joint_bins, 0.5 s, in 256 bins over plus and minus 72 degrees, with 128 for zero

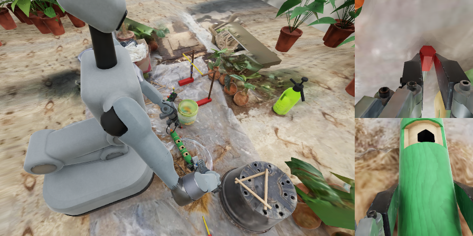R joints -28 46 -61 52 24 34 -42, 300 -189 28, -10 72 -68, 99 13 0, 52. L joints 47 -54 39 -87 105 -26 43, 349 121 15, 34 -8 -94, 23 97 0, 14. Camera 61 -565 1149, 21 56 -80, 94 -35 0

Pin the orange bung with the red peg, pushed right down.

128 128 128 128 128 128 128 28 128 131 126 120 124 125 133 0
